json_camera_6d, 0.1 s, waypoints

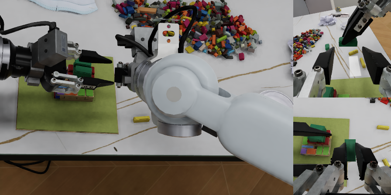R -34 -48 966, -27 -13 96, 96 2 27, 14. L -72 -46 957, 90 10 42, 10 90 -42, 43. Camera 854, 23 -58 -78
{"right": {"position": [-0.034, -0.048, 0.966], "rotation": [0.057, -0.992, -0.114, 0.962, 0.024, 0.271], "gripper": 0.014}, "left": {"position": [-0.072, -0.046, 0.957], "rotation": [0.415, -0.418, -0.808, 0.096, 0.903, -0.418], "gripper": 0.043}}

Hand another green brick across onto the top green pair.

{"right": {"position": [-0.035, -0.048, 0.966], "rotation": [0.065, -0.991, -0.113, 0.964, 0.033, 0.265], "gripper": 0.000}, "left": {"position": [-0.066, -0.045, 0.959], "rotation": [0.415, -0.417, -0.809, 0.092, 0.904, -0.418], "gripper": 0.045}}
